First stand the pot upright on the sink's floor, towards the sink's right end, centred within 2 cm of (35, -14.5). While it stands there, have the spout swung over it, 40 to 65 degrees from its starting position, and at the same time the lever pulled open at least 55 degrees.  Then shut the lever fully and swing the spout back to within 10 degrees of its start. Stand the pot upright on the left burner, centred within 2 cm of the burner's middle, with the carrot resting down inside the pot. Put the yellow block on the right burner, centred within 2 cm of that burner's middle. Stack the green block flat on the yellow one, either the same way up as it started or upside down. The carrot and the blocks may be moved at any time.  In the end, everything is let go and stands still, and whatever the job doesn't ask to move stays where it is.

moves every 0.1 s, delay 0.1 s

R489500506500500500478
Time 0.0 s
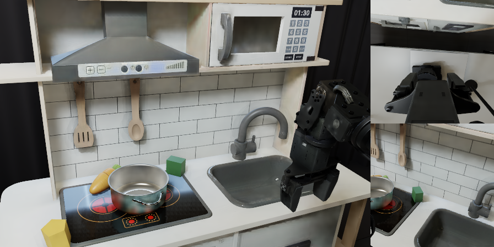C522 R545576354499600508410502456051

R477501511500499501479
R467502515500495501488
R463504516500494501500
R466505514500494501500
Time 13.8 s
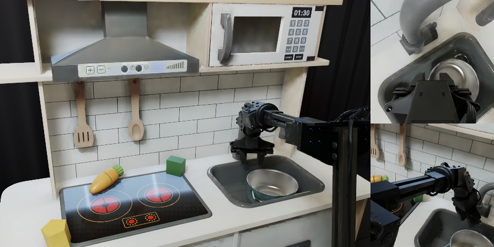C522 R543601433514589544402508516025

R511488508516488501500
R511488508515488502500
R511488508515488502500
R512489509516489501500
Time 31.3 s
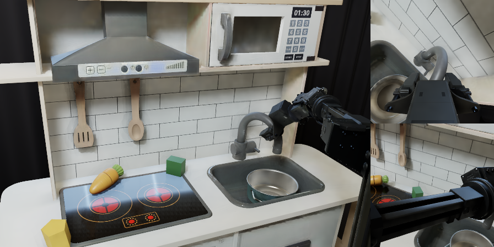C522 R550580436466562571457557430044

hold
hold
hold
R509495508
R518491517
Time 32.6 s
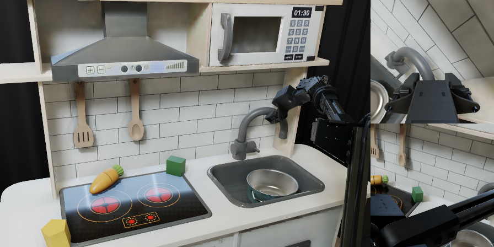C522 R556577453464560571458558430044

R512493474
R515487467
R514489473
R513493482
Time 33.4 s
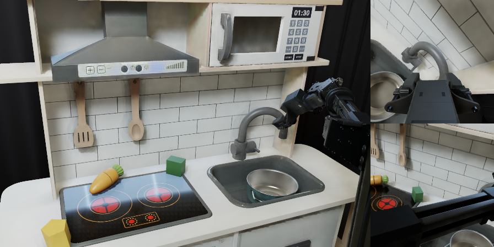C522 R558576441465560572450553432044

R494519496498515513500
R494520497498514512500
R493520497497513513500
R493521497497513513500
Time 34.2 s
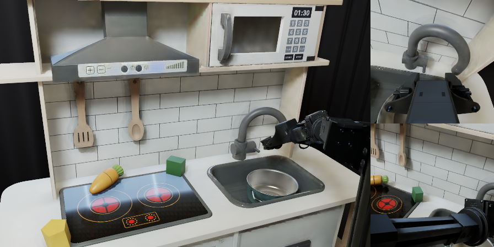C522 R555591439477552582411522461044

R495515502497507507500
R496515506497503503500
R496513510498503502500
R495512510498502502500
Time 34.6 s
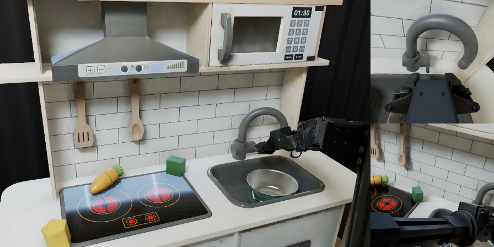C522 R553596440480552583406513470044

R496510509
R498507509
R498507508
R498507508
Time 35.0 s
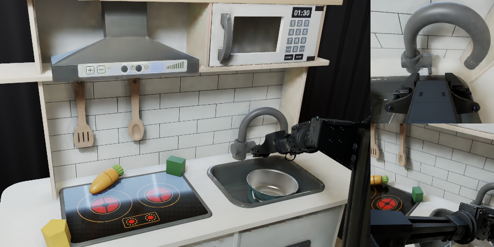C522 R551599443480553583405510471044

R498507508
R499508508
R499506505
R500504503
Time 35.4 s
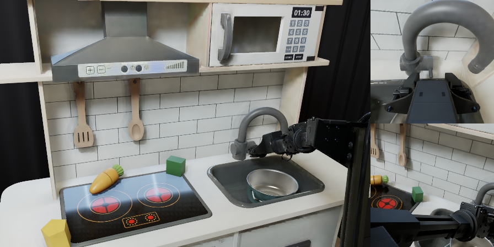C522 R550601445480553583405510470044

R501503502
R502503502
R502503502
R502502502
R501502501
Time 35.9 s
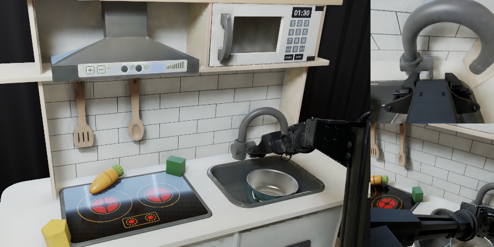C522 R550601445480553583405510470044

R501501500
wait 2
R501501500500500500495
R501501500500500500495
R500500500500500501495
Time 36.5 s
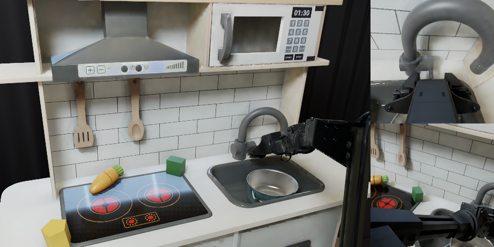C522 R550601446480553582405510470041

R500500500500500501495
R500500500500500500495
R500500500500500500495
R500501500500500500495
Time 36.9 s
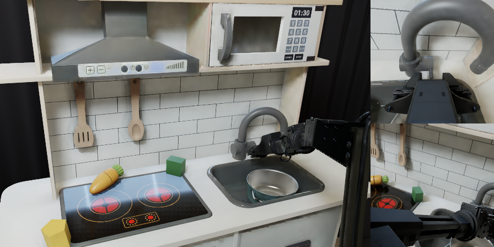C522 R550601446480553583405510470034

R500500500500500500495
R500500500500500500495
R500500500500500500495
R500500500500500500495
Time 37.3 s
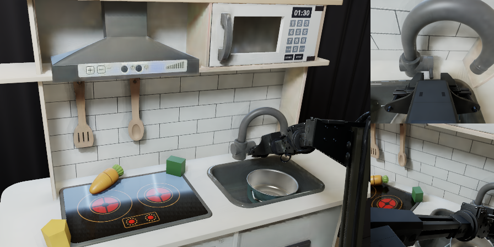C522 R550601446480553583405510470028

R500500500500500500495
R500500500500500500495
R500500500500500500495
R500500500500500500495
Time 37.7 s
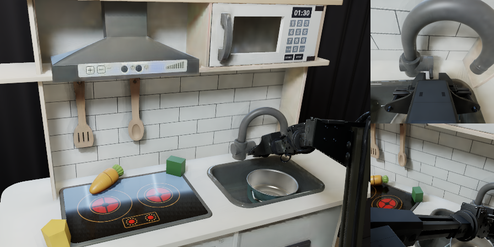C522 R550601446480553583405510470021

R500500500500500500495
R500500500500500500495
R500500500500500500495
R500500500500500500495
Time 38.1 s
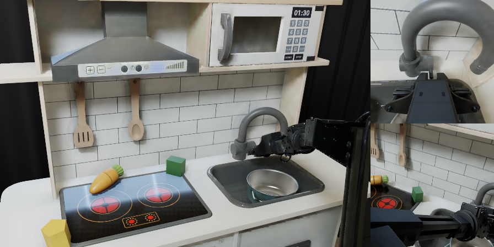C522 R550601446480553583405510470014

R500500500500500500495
R500500500500500500495
R500500500500500500495
R501500500500501500495
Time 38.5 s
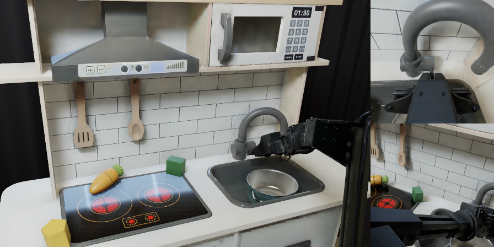C522 R549601446479553583405510470008

R500500500500500500495
R501500500500500500495
R499494502500500500508
R498488503
R496487505
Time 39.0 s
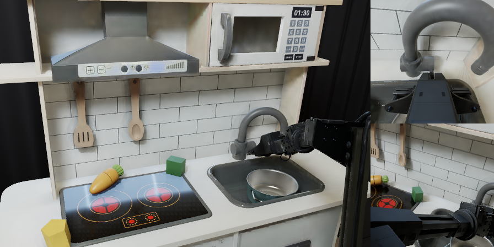C522 R549601446480554582405510470008

R496485508
R495483511
R495481515503500500500
R493484515503500500500
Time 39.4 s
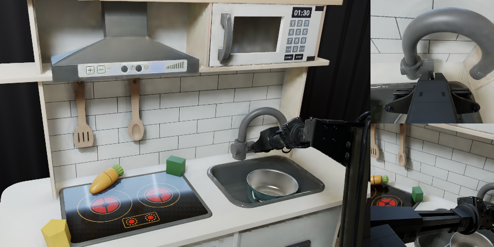C522 R548596449480554582405509471008

R494493512
R496497509
R497499505500499500508
R498500505
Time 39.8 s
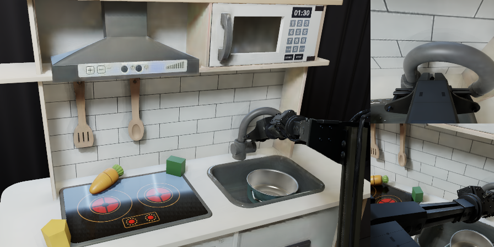C522 R547594452480553582405509471008

R498500507
R497500508
R496500507
R497501507
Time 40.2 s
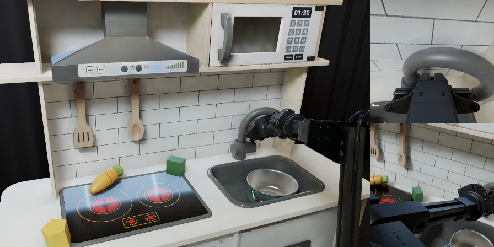C522 R547594453480554581405509470009

R498500506
R499500505
R498500505
R498500505
R498500505
R498500505
R498500505
R498500505
R498500505
R498500505
R498500505
R498500505
R499500505
R498500505
R498499505502501500540
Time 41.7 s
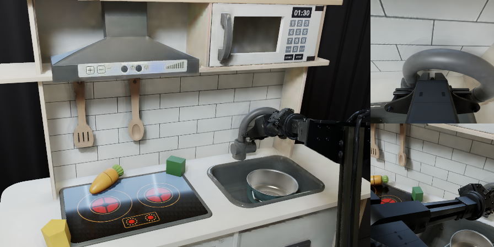C522 R546594453480554581405509470009

R498498505502500499540
R499500499500500500529
R494500495499498500511
R499500484500498500510
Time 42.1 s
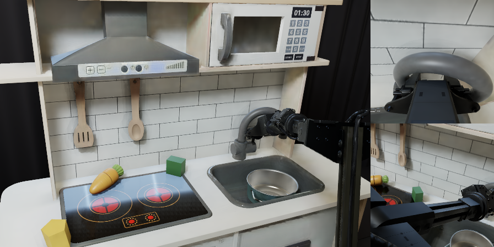C522 R549593455483552584404510474040

R504498476500498500510
R498496471499498500508
R490492474499498500500
R482492473498497499500
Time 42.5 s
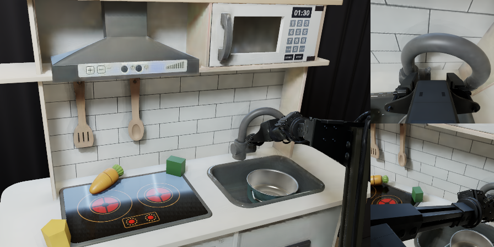C522 R549594448482553583405511472050

R473492471497495498500
R469492471497495497500
R468492472497495496500
R467492472497494496500
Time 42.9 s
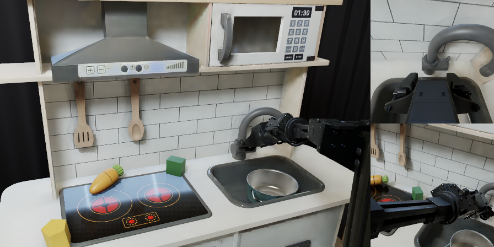C522 R540594436480560578406511468050

R466493472497494497500
R476494481498495498500
R476495480498495498500
R474497476496496497500
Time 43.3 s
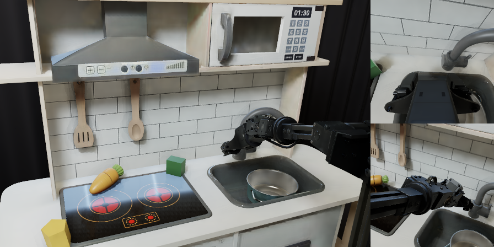C522 R531592430479562575408513464050

R468496472495494496500
R466494472495494497500
R467495471495494497500
R468496471496494497500
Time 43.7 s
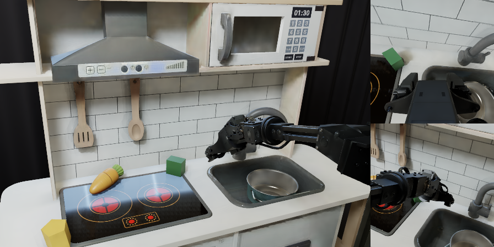C522 R520592421478568570410513459050

R468494472496494496500
R466492473495494496500
R466491474495494497500
R466493474496494497500
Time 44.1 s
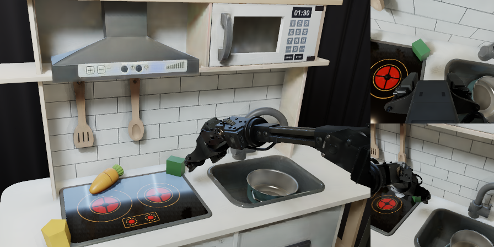C522 R509592411478576562413514452050

R468497474496495497500
R467499473496494497500
R467498473496494496500
R467499473495494496500
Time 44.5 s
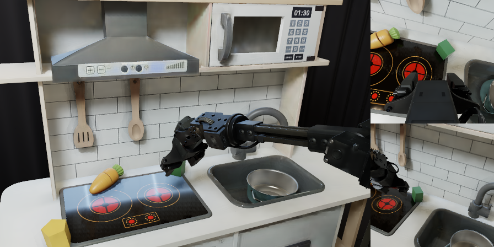C522 R495590401477580556417514446050

R468499473495495496500
R468500473495495496500
R468499473495495496500
R468500473495495496500
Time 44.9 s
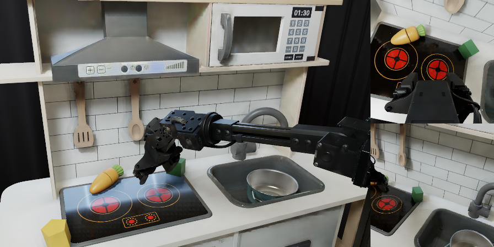C522 R485589393478584550420513441050

R480501481497496497500
R480501481497496497500
R476500478495497496500
R469500473494496496500
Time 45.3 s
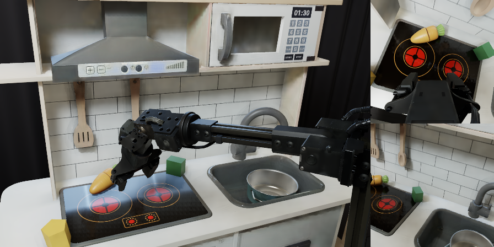C522 R476589387479587545423514437050

R479502479496497498500
R480502480496497498500
R476500477495497497500
R470500473495496496500
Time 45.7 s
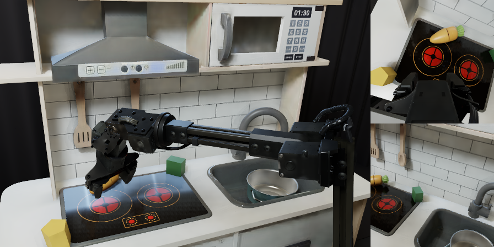C522 R465588379480590539426512433050

R469503471494495495500
R471505473494496496500
R476506476495496496500
R482505481496497497500
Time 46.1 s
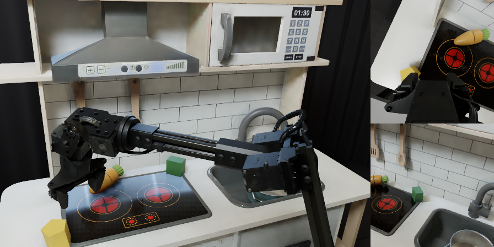C522 R455588371481593533430511429050

R486506485497498498500
R489507487498498497500
R492507488498498497500
R493506489498499498500
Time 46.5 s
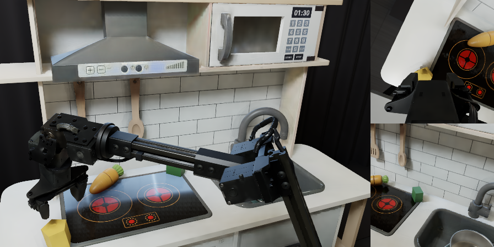C522 R449590367483594530432511427050

R496504493
R498505494
R500506495
R500508495
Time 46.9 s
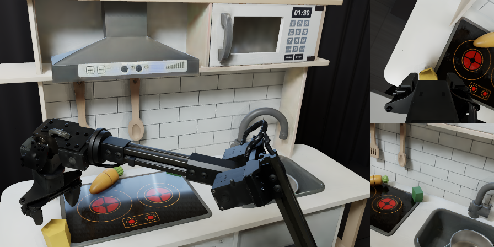C522 R447591366483594529432510427050

R499508494
R498506495
R499504496
R499502497
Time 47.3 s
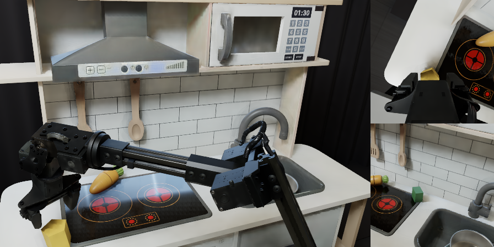C522 R447593365483594529432510427050

R499501497
R500501496
R500501496
R499501497
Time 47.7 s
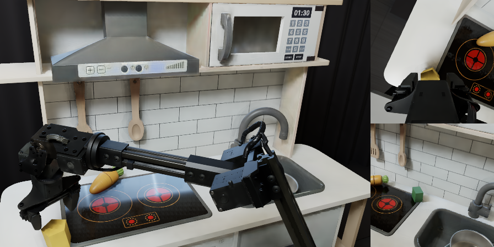C522 R447594365484594529432510427050

hold
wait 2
R502504500499498500500
R504509501499497500500
R504512503
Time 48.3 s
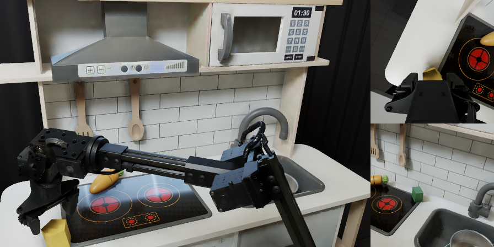C522 R447596364483595527433510426050

R504508505
R504506506
R503502505
R503502506
